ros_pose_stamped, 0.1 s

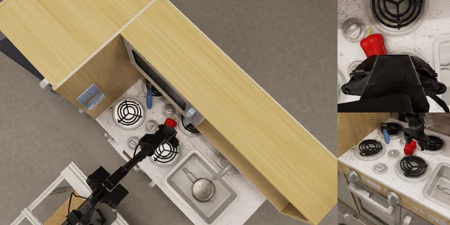R 408 7 140, 30 -4 -95, -13 -99 0, 50. Camera 308 -80 1285, 13 13 -98, 70 -72 0
pose: {position: {x: 0.4079, y: 0.0071, z: 0.1403}, orientation: {x: 0.986, y: -0.063, z: 0.155, w: 0.011}}
gripper: {position: 0.0500}

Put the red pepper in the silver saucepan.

pose: {position: {x: 0.4144, y: 0.0250, z: 0.1384}, orientation: {x: 0.990, y: 0.018, z: 0.142, w: -0.001}}
gripper: {position: 0.0508}
